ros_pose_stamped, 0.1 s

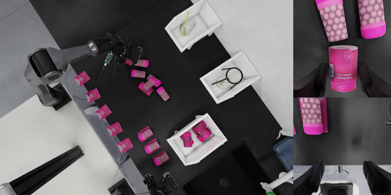R 175 -326 75, -1 1 -100, 0 -100 -1, 60. L 396 249 37, 6 -7 -100, -82 -58 -1, 41. Camera 336 -26 935, 4 6 -100, 82 -57 0
right_pose: {position: {x: 0.1752, y: -0.3261, z: 0.0745}, orientation: {x: -1.000, y: 0.002, z: 0.005, w: 0.003}}
right_gripper: {position: 0.0601}
left_pose: {position: {x: 0.3964, y: 0.2486, z: 0.0373}, orientation: {x: 0.887, y: -0.460, z: 0.043, w: 0.018}}
left_gripper: {position: 0.0408}

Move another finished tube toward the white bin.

right_pose: {position: {x: 0.1750, y: -0.3260, z: 0.0745}, orientation: {x: -1.000, y: 0.001, z: 0.005, w: 0.003}}
right_gripper: {position: 0.0597}
left_pose: {position: {x: 0.3876, y: 0.2040, z: 0.0861}, orientation: {x: 0.922, y: -0.384, z: 0.050, w: 0.016}}
left_gripper: {position: 0.0306}
